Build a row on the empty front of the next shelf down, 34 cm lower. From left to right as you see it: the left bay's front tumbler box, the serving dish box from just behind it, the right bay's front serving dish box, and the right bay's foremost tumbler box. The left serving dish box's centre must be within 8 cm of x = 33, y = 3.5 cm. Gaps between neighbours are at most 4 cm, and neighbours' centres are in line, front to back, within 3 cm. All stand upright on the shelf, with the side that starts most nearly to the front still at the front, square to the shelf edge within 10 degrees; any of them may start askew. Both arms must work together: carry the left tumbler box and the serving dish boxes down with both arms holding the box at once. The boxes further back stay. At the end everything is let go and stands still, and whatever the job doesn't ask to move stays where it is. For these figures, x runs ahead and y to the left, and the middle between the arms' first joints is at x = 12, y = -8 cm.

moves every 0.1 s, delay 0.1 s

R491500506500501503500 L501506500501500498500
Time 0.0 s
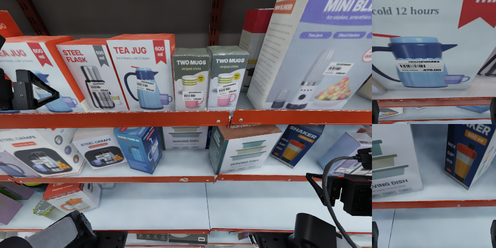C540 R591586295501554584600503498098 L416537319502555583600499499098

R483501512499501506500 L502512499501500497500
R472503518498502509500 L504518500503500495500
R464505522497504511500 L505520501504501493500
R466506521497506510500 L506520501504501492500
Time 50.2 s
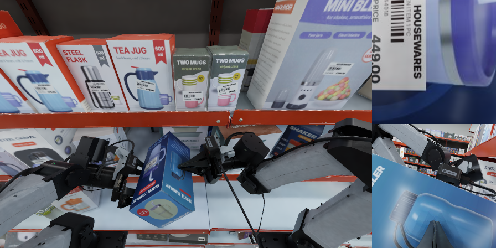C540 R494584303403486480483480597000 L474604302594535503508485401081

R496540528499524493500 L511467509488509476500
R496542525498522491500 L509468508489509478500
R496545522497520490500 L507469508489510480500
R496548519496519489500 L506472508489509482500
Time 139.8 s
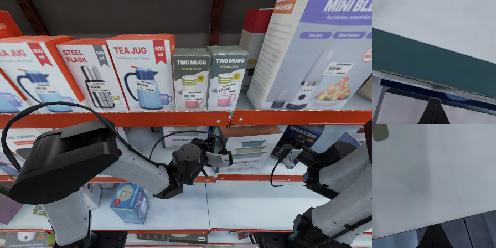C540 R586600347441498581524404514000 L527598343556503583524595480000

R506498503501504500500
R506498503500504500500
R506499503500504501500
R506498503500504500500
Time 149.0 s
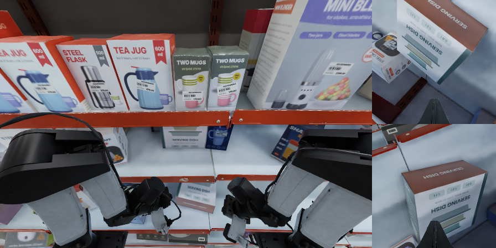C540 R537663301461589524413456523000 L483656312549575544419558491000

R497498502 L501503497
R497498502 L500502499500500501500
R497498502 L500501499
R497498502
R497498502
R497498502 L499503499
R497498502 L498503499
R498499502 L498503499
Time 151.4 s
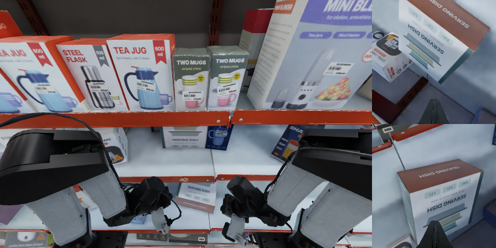C540 R536662302460588525414454522000 L484655313550574544420559491000

R505502498 L498503499
R505502498 L498503499
R505502498 L498503499
R505502498 L498503499
R505502498 L498503499
R504502498 L499503499
R504502498 L499503498
R505502498 L499503499
R505502498 L498503499
R505502498 L498503499
R501507504500502496500 L501508503501499502500
R497511510501504495500 L504513507502498503500
R493520519503506493500 L506524513503496506500
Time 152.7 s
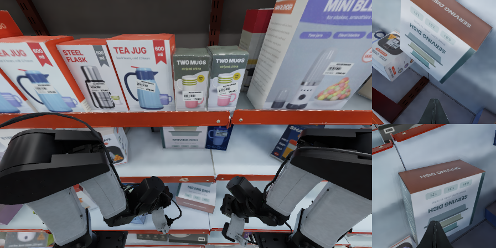C540 R535663302461589525413455522000 L484655313550574545420560491000

R491525525506509492500 L509530520505495507500
R495528525507510492500 L511533523507494507500
R499528524509510493500 L509535522508494508500
R503526522510509494500 L507535520508494507500
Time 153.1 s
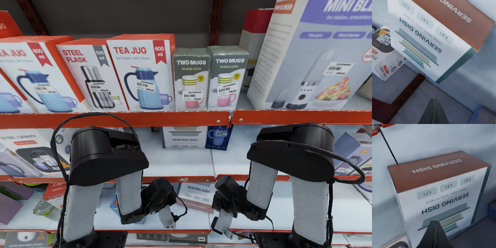C540 R529670310465588532413457524000 L488664319545574551418557490000

R505526519510508494500 L506533520508494506500
R506524517510507494500 L504533519508494506500
R507524516510506494500 L503532518508494506500
R507525517511506495500 L503534519509494505500
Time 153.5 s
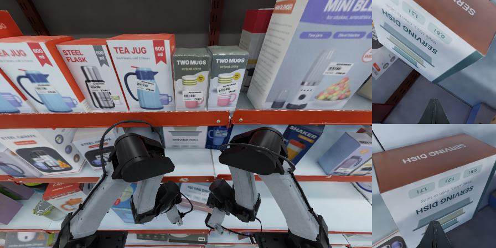C540 R527678317468584543414455523000 L491673325540570559417555490000

R507525516511506496500 L503534519509495504500
R510520510508505495500 L500529513506496505500
R510516509508504495500 L497526511505496505500
R509514508508504496500 L498522510506496503500
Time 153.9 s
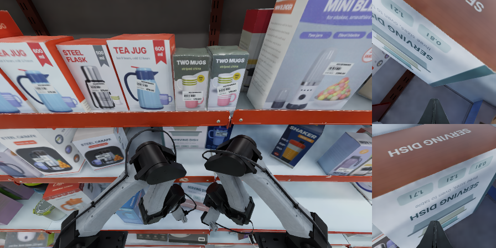C540 R525684323468578554416451522000 L494681331536566566417555491000

R508515507507503496500 L498523509505497503500
R510514505506503495500 L496522507504497504500
R510511504505503495500 L496519505504497504500
R509509503504502495500 L497517504503498503500
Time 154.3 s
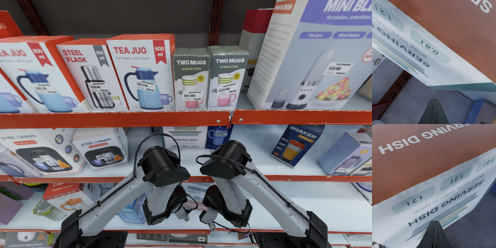C540 R524688326469574560417449520000 L495686334535563570417556492000

R509508502504502496500 L495517504503498503500
R508508502504502496500 L496517504503498503500
R509510502504502496500 L496517503503498503500
R509509501504502496500 L495516502502498503500
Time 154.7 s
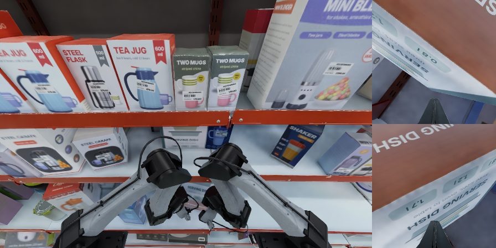C540 R524689327469572563417448519000 L496688336534560572418556493000

R510507500503501495500 L494513501501498503500
R510505498502501495500 L494511499501498503500
R509503498501501496500 L494510499501498503500
R509504498501501496500 L494510499500499503500
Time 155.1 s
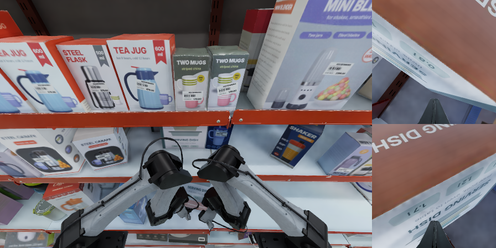C540 R524690328470570564417447518000 L496689336534559573418556493000

R509504498501501496500 L494511499500499503500
R509504498501501496500 L494511498500499503500
R509504498501502496500 L494511498500499503500
R509504498500502496500 L494511498500499503500
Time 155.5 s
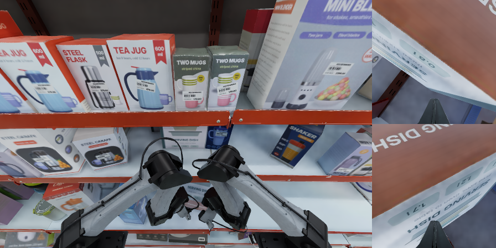C540 R524690328469570564417447518000 L496689337534559573418556493000

R509504497500502496500 L494511498500499503500
R509504497500501496500 L494511498500499503500
R509504497500501496500 L495508498
R509504497500501496500 L497504499
R509504497500501496500
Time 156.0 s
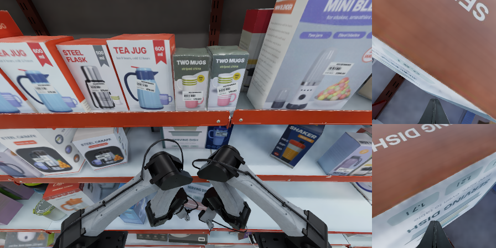C540 R524690328469570565417447518000 L495691336532560574416554492000

R509504497500502496500
R509504497500502496500
R509513496497501496500 L499511498498499501500
R509522494493501496500 L498521496496499502500
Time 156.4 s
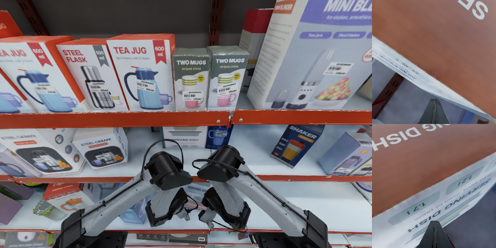C540 R524690328470570565417448518000 L494692336531560574416554492000

R512526482487498494500 L485532482490501509500
R514525469482495494500 L471541466484503515500
R512525459477492495500 L465543455481505516500
R511527447473490495500 L462545446479507516500
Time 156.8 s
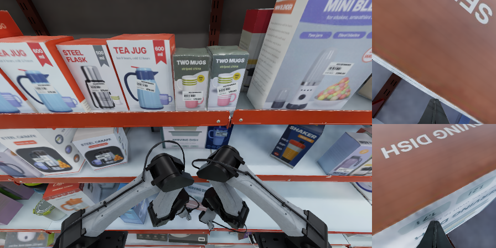C540 R525693328472573562415451520000 L495693337528559576416553490000

R510525441472489496500 L460543437479508516500
R509524434470488497500 L457541428478509517500
R507523427468487498500 L455539421477510516500
R506521425467487498500 L456538420477510515500
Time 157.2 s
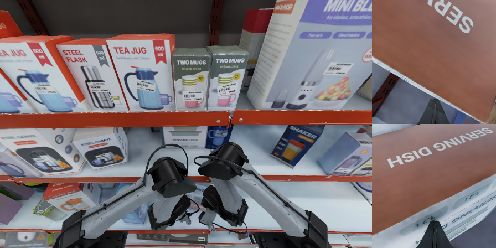C540 R524693325471579555414453522000 L493693331525560576414550489000

R505520425468487499500 L457536422477510513500
R504519428470488499500 L460532428477509512500
R506516438474490499500 L483507457488502501500
R498504465484496502500 L498499471493499496500
